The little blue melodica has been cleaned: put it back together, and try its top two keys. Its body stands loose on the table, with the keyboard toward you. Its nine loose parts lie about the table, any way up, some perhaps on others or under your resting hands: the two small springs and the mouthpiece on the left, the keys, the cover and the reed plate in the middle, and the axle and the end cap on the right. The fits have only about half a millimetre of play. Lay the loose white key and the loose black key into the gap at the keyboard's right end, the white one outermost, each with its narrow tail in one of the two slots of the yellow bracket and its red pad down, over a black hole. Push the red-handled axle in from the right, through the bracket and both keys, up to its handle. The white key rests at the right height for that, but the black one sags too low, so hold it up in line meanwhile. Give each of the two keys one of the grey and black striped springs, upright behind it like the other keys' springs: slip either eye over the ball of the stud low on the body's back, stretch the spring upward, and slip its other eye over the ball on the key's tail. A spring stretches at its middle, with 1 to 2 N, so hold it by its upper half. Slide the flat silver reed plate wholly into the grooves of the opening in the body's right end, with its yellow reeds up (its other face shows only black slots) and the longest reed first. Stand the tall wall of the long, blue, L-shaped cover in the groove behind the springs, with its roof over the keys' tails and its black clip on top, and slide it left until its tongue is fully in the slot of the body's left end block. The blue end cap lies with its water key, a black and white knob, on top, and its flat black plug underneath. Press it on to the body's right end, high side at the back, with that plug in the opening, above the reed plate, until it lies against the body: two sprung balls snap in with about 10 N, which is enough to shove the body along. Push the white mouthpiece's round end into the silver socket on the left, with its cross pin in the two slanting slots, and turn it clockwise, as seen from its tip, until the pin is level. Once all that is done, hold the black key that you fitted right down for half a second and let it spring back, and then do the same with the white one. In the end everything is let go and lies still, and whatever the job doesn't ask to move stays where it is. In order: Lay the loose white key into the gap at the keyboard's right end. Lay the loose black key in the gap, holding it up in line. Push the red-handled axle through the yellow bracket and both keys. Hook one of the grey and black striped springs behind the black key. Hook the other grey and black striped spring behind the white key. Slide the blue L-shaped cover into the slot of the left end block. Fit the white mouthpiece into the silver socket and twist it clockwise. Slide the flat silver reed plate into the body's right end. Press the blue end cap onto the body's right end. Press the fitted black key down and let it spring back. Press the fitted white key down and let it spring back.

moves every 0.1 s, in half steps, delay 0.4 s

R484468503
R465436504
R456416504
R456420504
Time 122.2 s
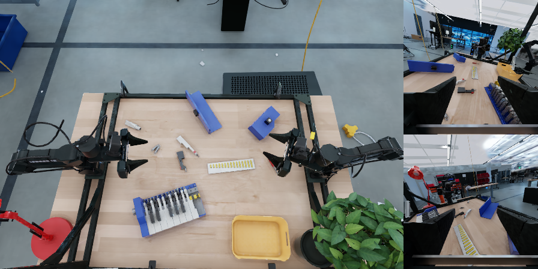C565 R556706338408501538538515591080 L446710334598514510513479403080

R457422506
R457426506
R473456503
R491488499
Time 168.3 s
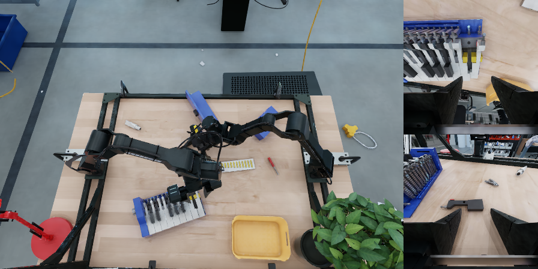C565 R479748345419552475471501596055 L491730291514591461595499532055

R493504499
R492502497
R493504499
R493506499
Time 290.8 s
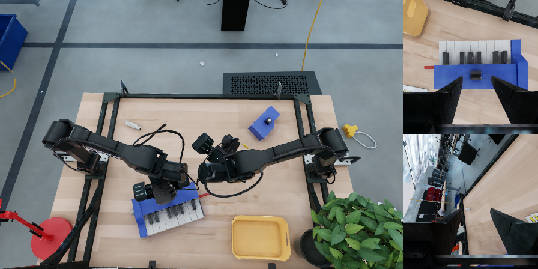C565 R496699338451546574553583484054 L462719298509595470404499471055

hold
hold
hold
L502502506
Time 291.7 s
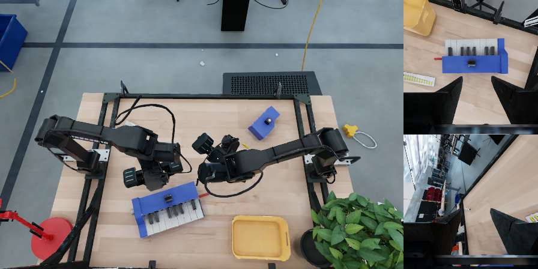C565 R496699338451545574553583484054 L460709305509595469405500470055

L485550637512470503500
L470554643513468505500
L452556647513466505500
L433556644514464507500
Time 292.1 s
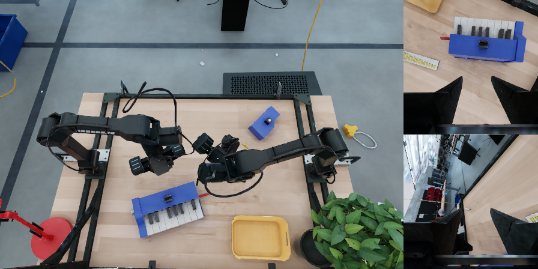C565 R496699338451545574553583484054 L461716325513597477411501455055

L418556633513466510500
L404554617509466511500
L397550601507468512500
L395548580507470512500
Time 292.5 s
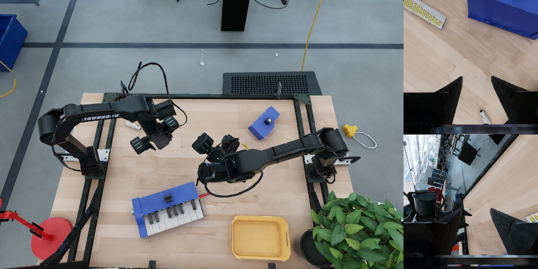C565 R496699338451545574553583484054 L451727354513599489424503436055

L400542560505472511500
L409536546504476509500
L425526532503480507500
L443518520502486506500
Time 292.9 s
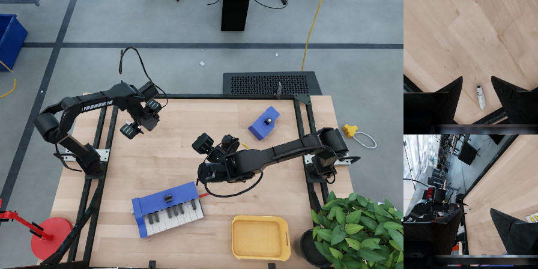C565 R496699338451546574553583484054 L431737375506600497440501420055

L466512508499492503500
L486506504
hold
hold
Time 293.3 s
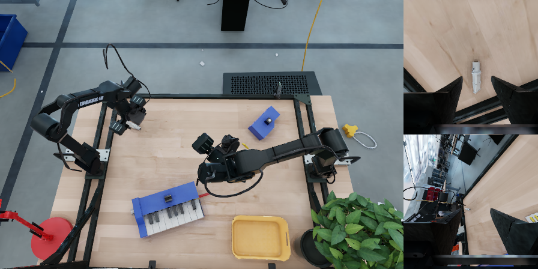C565 R496699338451546574553583484054 L415743381501600499452500412055

hold
hold
hold
hold
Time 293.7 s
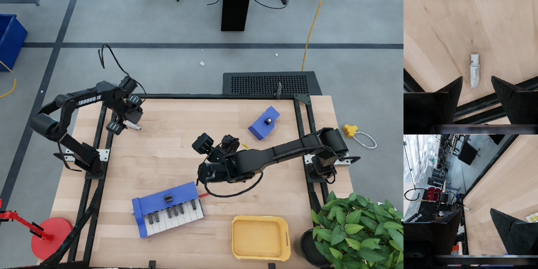C565 R496699338451546574553583484054 L413744382501600499453499411055

L502504499513500494487
L502506499528500488487
L502508499535498485480
L502506499535498485487
L501508497533498486493
L502506499533498486500
L503510501522498491500
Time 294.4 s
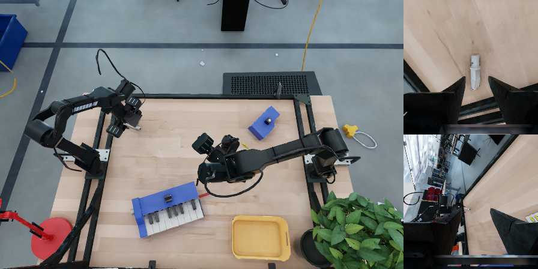C565 R496699338451546574553583484054 L414745381508599513454515413038

L502512504509500496500
L502510506
L502510504502500499500
L503508503
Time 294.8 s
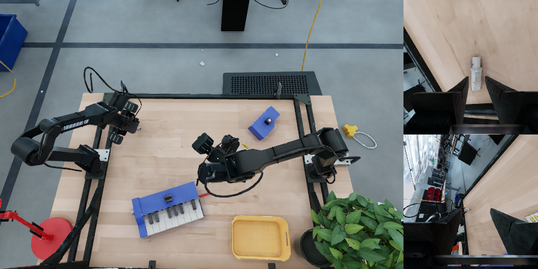C565 R496699338451546574553583484054 L414746381516593533457537418031

L502508504
L502510504
L502508504
hold
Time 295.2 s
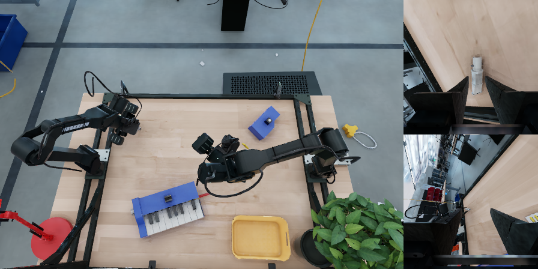C565 R496699338451546574553583484054 L415748382517592535457539418031

hold
L500500500500500500479
L499500498500500500479
L499500498500500500488
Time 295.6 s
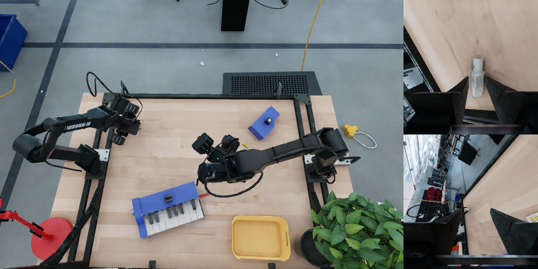C565 R496699338451546574553583484054 L415750383517592535457539418031

L500500500500500500491
L501500502500500500491
L500500500500500500491
hold
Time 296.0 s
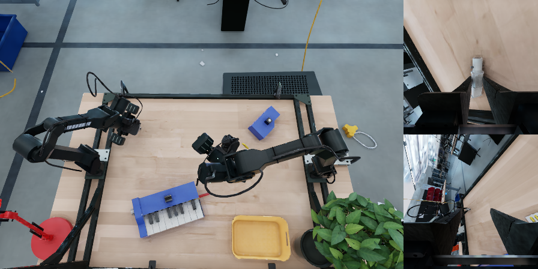C565 R496699338451545574553583484054 L415750383517592535457539418021

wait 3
L500498500486500508490
L499496498473500514490
L499496498468500516490
L498498496466500517490
L500498500466500517490
L499500498466500517490
L499500498468502516490
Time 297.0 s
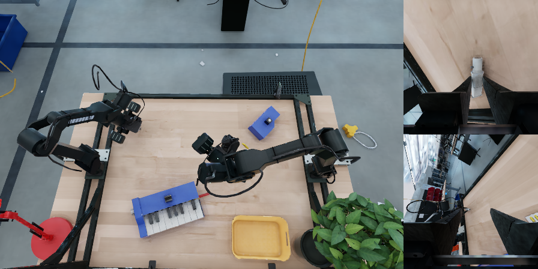C565 R496699338451545574553583484054 L415749382510597521455523414021

L502500499468502516490
L500500500466500517490
L499500498466500517490
L499500498466500517490
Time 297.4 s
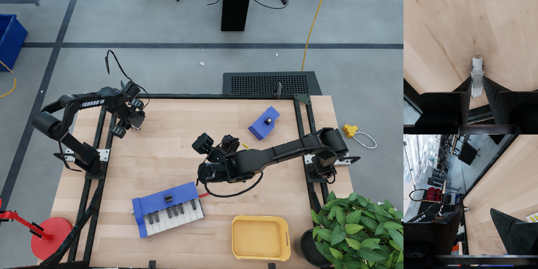C565 R496699338451545574553583484054 L415749382498600498454497411021

L499500498466500517490
L500500500481500511490
L502500499494500502490
hold
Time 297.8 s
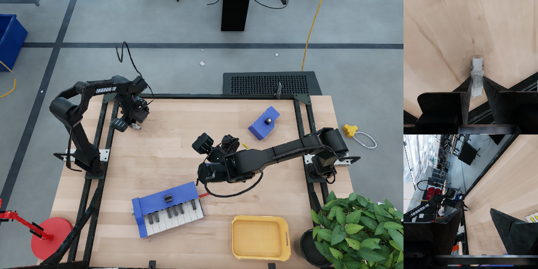C565 R496699338451545574553583484054 L415750382486596475456471415021

hold
hold
hold
hold
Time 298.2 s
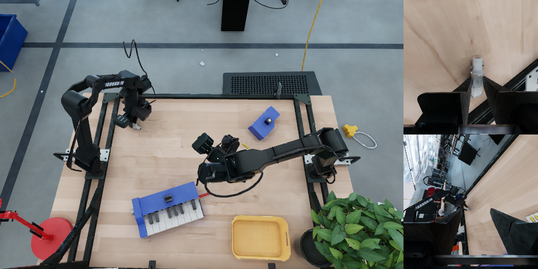C565 R496699338451545574553583484054 L415750382482593467457462418021

L500500500500502500514
L498500501500500500511
L501490502505500496515
L501482506509500492508
L498484505515498485514
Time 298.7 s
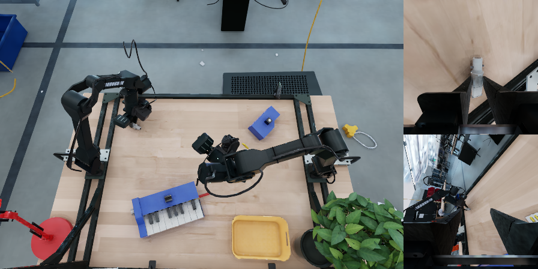C565 R496699338451545574553583484054 L415750382482593467457462418023

L495488504522498480510
L494492501524498479514
L497490503525498476509
L496490502525500476505
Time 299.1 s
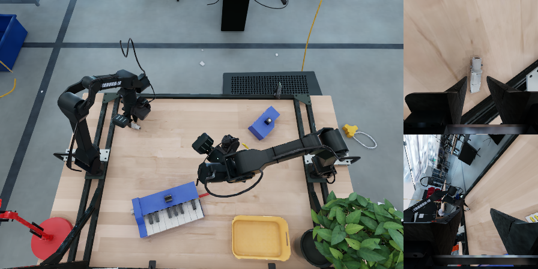C565 R496699338451546574553583484054 L414747382487595472456469416042

L495488504525500478500
L497494503514498487500
L500498500505500496500
hold
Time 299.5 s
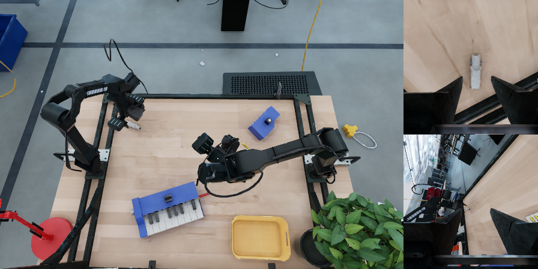C565 R496699338451546574553583484054 L413745383503599488454491412055

hold
hold
hold
L501510502500500500486
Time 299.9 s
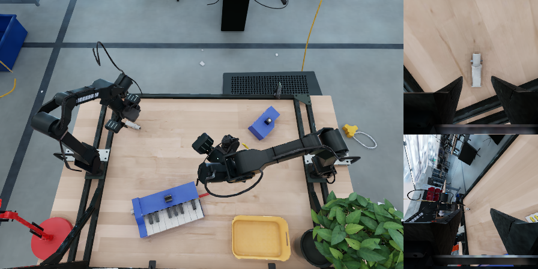C565 R496699338451546574553583484054 L413744383509599495453499412055

L500520500500498500486
L500516500500498500491
L500512500
L502514499
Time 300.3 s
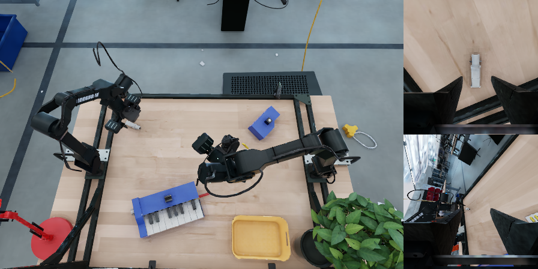C565 R496699338451546574553583484054 L413745383509599495453499412050

L503514501
L500510500
L502506499
L501508497
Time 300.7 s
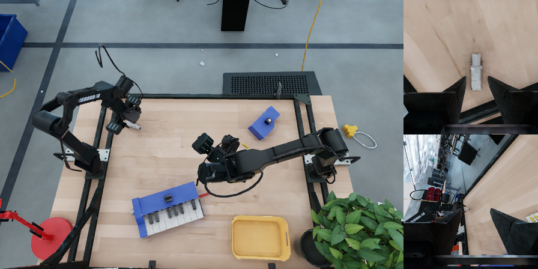C565 R496699338451546574553583484054 L413748383509599495454500411041

L500510500
L500512500
L502510499
L502504499
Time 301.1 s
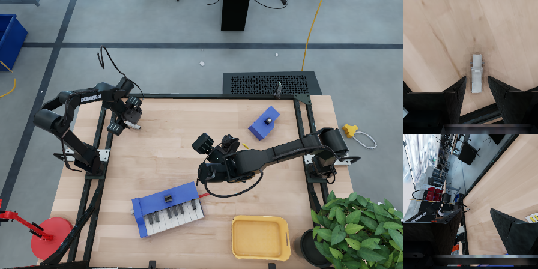C565 R496699338451545574553583484054 L413750383509599495454500411041

hold
L499500498500500500469
L500500500500500500469
L500500500500500500481
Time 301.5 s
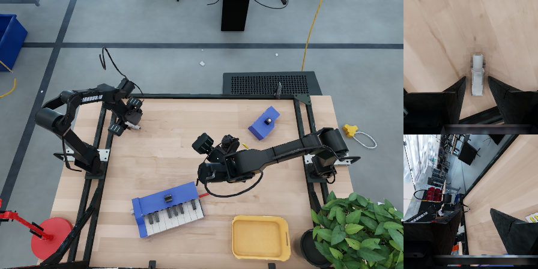C565 R496699338451545574553583484054 L414751383509599495454500411041

L501500502500500500491
L500500500500500500491
L500500500500500500491
hold
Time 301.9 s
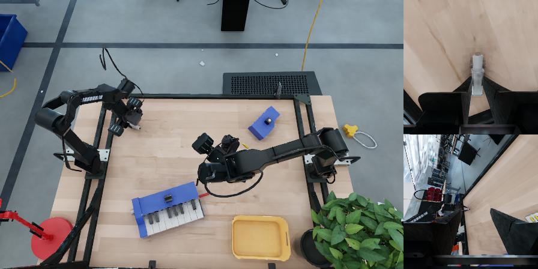C565 R496699338451545574553583484054 L414751383509599495454500411020

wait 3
L499488498
L499476498
L501468502
L501468502
L501480502
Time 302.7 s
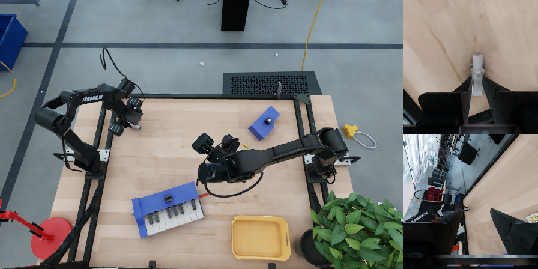C565 R496699338451545574553583484054 L414751383509599495454500411020

L500492500
hold
hold
L504498500
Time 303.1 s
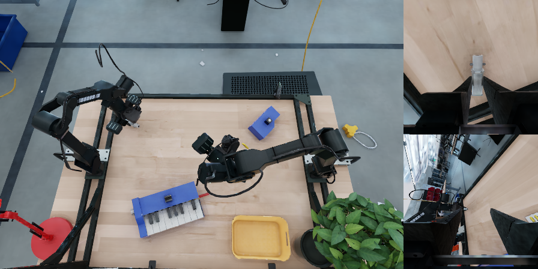C565 R496699338451545574553583484054 L414745383509599495454499411020

L512496493499500498490
L524492481500500496490
L536486472502498495490
L546484461501498493490
L553482451499498492490
L556480439498498490490
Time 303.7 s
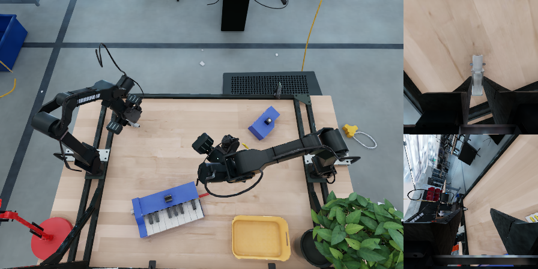C565 R496699338451545574553583484054 L416745381510599495454500411020

L557476425497498488490
L555476411494498487490
L551474402492498486490
L543476392488500488490
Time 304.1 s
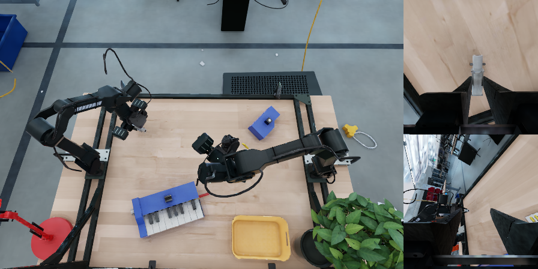C565 R496699338451545574553583484054 L426741372515599496455503411020

L534476385486500488490
L522476378482500488490
L507476375478502490490
L493478377477502492490
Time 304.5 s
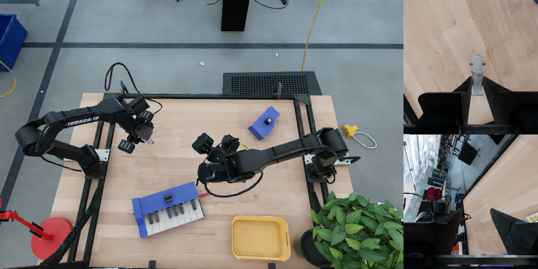C565 R496699338451545574553583484054 L436736353524597491456503410020

L481478380476502495490
L468480385473504498490
L458482392472506501490
L449486400474506505490
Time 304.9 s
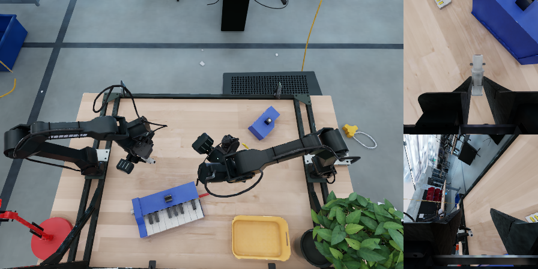C565 R496699338451545574553583484054 L439732328531593479455495411020

L442486412473506507490
L439488424474506511490
L439490435477508512490
L441492445481508512490
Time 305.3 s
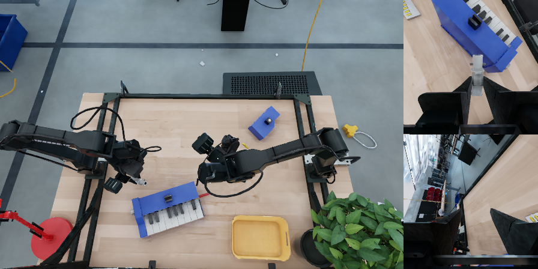C565 R496699338451545574553583484054 L431729306529588462453479414020

L444492456483506512490
L451492467485504511490
L461494475487504510490
L471496482491504508490
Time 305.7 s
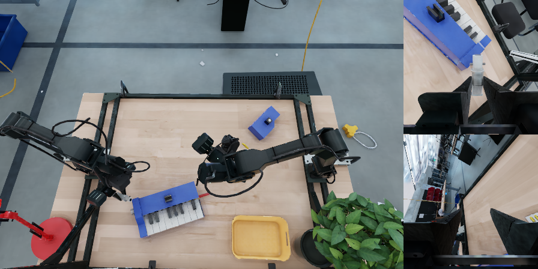C565 R496699338451545574553583484054 L419727292521582447451462421020

L483498490495502504490
L494498496
hold
hold
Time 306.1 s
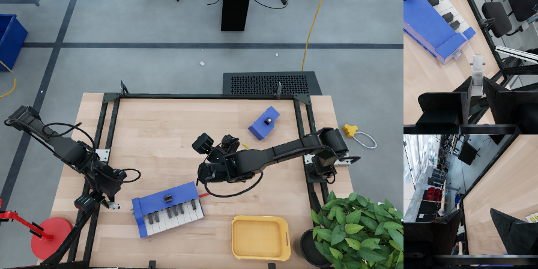C565 R496699338451545574553583484054 L411726287514579440452452427020

hold
hold
hold
L501502497498498501490
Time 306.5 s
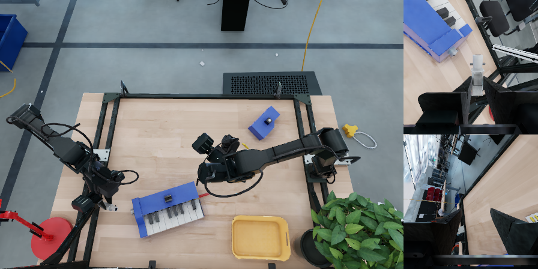C565 R496699338451546574553583484054 L410725286514578439452451427020

L506508493496492506490
L512518488491484510490
L516526482487476516490
L515534480483470522490
L515538480481466526490
L514538481479464527490
L510536483479466527490
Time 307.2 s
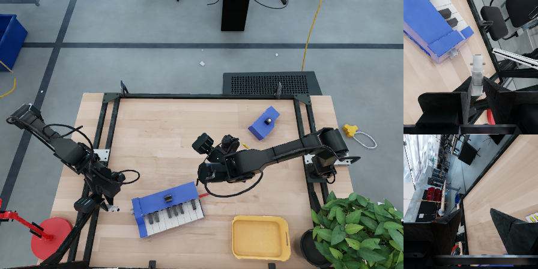C565 R496699338451546574553583484054 L412728284516575436462445426020

L507534486480468528490
L502530488481472528490
L501524491483474522490
L498520496487480516490
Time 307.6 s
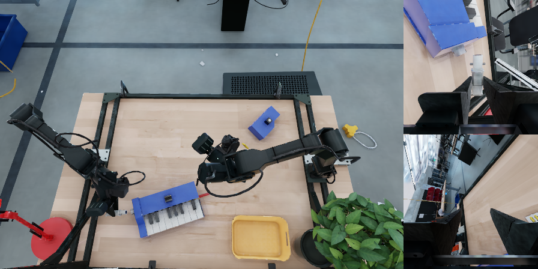C565 R496699338451546574553583484054 L415736280519569430492430429020

L499512498492490512490
L500506500498496505490
hold
hold
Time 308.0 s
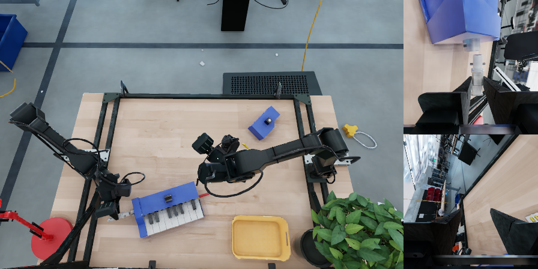C565 R496699338451545574553583484054 L415741278522564426515423438020

hold
hold
hold
hold
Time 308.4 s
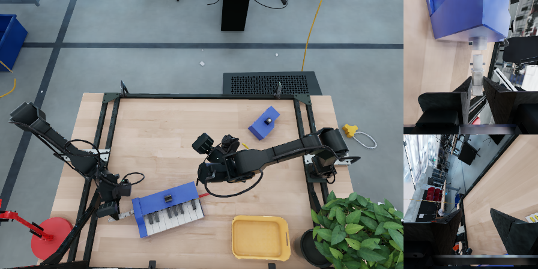C565 R496699338451545574553583484054 L415742278522564426518423439020

L503498501
L506498504497498499490
L508496503
L507498501
L507500501
L507500501
